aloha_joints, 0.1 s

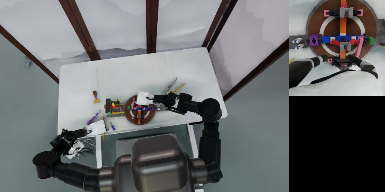R joints 87 -15 -14 76 -99 1 8, 413 21 133, 2 1 -100, 13 99 2, 35, tips -31 128 185, -37 178 193, -34 130 137, -57 133 135, -75 133 133. L joints -37 59 -8 -76 141 39 -30, 288 300 25, 1 -1 -100, 2 -100 1, 22, tips 47 129 181, 53 167 189, 48 129 136, 70 130 131, 89 132 128. Camera 40 19 1244, 36 -2 -93, -8 -100 -2
[-0.643, 1.027, -0.147, -1.328, 2.468, 0.681, -0.531, 0.24, 0.047, 0.129, 0.181, 0.053, 0.167, 0.189, 0.048, 0.129, 0.136, 0.070, 0.130, 0.131, 0.089, 0.132, 0.128, 1.522, -0.256, -0.253, 1.319, -1.736, 0.019, 0.141, 0.38, -0.031, 0.128, 0.185, -0.037, 0.178, 0.193, -0.034, 0.130, 0.137, -0.057, 0.133, 0.135, -0.075, 0.133, 0.133]

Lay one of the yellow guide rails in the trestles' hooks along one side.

[-0.640, 1.015, -0.141, -1.315, 2.473, 0.690, -0.521, 0.21, 0.047, 0.129, 0.181, 0.053, 0.168, 0.189, 0.048, 0.129, 0.136, 0.069, 0.130, 0.131, 0.089, 0.132, 0.128, 1.522, -0.256, -0.253, 1.319, -1.736, 0.019, 0.141, 0.44, -0.031, 0.128, 0.185, -0.036, 0.177, 0.193, -0.034, 0.130, 0.137, -0.057, 0.133, 0.135, -0.075, 0.133, 0.133]
